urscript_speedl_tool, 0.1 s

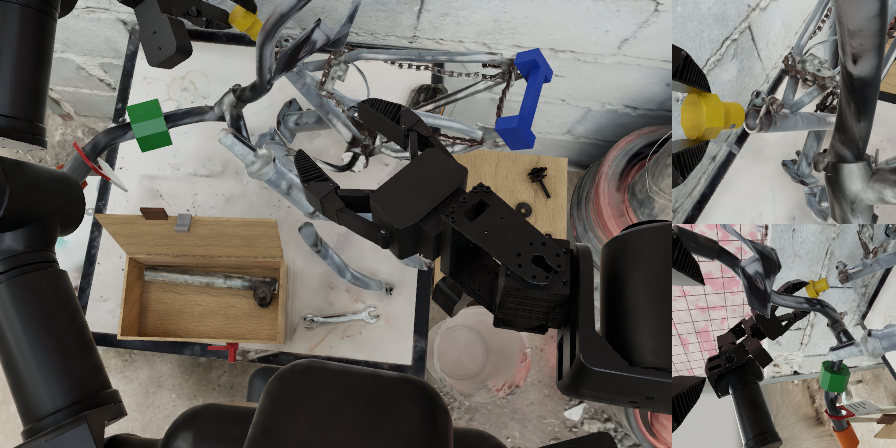R -6 499 201, -65 33 69, -75 -10 -66, 72. L -141 709 470, 49 85 21, -83 53 -20, 40. Camera 1051, 0 98 22, 100 0 0

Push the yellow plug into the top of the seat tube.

speedl(in_tool([0.000, 0.000, 0.000, 0.00, 0.00, 0.00]), a=5) # right
rq_move(59) # right
speedl(in_tool([0.004, 0.006, 0.012, -0.03, 0.02, 0.05]), a=5) # left
rq_move(255) # left
